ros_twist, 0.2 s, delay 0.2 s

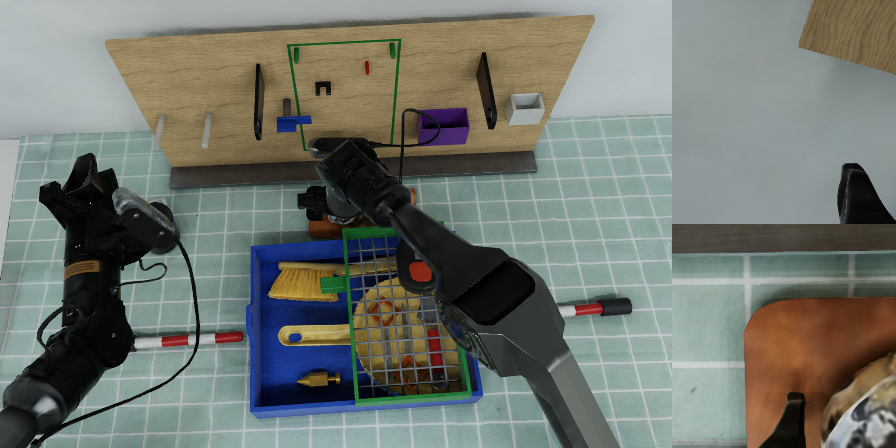R 450 8 22, 21 4 -98, 1 -100 -4, 69. L 381 303 276, 98 19 -5, 0 -27 -96, 28. Camera 12 -9 858, 45 3 -89, 0 -100 -4

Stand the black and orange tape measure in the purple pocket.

right_twist: {linear: {x: -0.005, y: -0.002, z: 0.096}, angular: {x: 0.08, y: -0.12, z: -0.04}}
right_gripper: {position: 0.072}
left_twist: {linear: {x: 0.000, y: 0.000, z: 0.000}, angular: {x: 0.00, y: 0.00, z: 0.00}}
left_gripper: {position: 0.028}
